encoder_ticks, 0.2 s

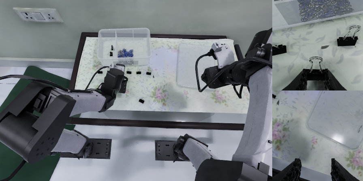R joints -26 72 70 -69 -16 -41, 256 -272 203, 41 12 -91, 30 -95 1, 38. L joints -27 92 25 22 -17 -10, 330 84 20, 73 -6 -68, -14 -99 -6, 24. Camera 6 -13 662, 38 1 -93, 3 -100 0
1749,2866,2841,1264,1861,1576,38,1746,3092,2331,2300,1859,1932,24

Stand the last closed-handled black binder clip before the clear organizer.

1749,2866,2841,1264,1861,1576,38,1729,3204,2298,2623,1754,1901,17
